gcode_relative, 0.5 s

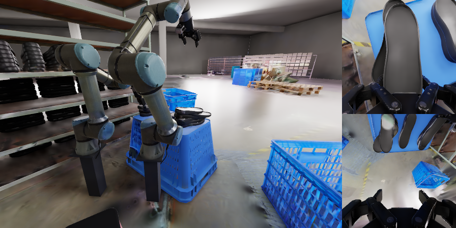R 254 -461 1052, 65 -23 -72, 52 83 20, 88. L 420 -56 563, 16 -22 -96, -81 -59 0, 87. Camera -783 -431 920, 94 10 -32, 10 -99 -1

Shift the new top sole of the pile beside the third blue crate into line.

T1 G91 G1 X0.0 Y0.0 Z0.0 A0.0 B0.0 C0.0 S87.6
T2 G91 G1 X2.1 Y-8.9 Z15.2 A0.0 B0.2 C-1.4 S49.2
